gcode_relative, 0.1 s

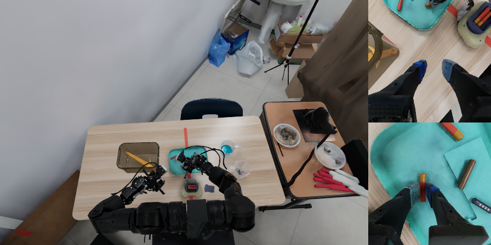R 340 26 14, 20 42 -88, 91 -42 0, 9. L 232 151 128, 34 -41 -85, -76 -65 0, 24. Camera -109 45 1244, 53 -2 -85, -4 -100 0

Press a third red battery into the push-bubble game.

T1 G91 G1 X0.2 Y-1.1 Z11.8 A-0.1 B-0.3 C-0.9 S0.0
T2 G91 G1 X0.0 Y0.0 Z0.0 A0.0 B0.0 C0.0 S24.2
